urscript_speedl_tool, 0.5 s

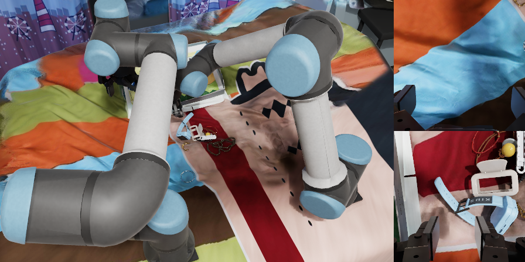R -61 1002 972, 21 95 23, 18 19 -97, 32. L -202 778 803, -2 100 0, 94 2 -33, 85. Camera 1104, 0 76 66, 100 0 0

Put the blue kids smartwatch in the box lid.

speedl(in_tool([-0.013, 0.080, -0.005, -0.11, -0.09, 0.45]), a=5) # right
rq_move(158) # right
speedl(in_tool([0.000, 0.000, 0.000, 0.00, 0.00, 0.00]), a=5) # left
rq_move(0) # left
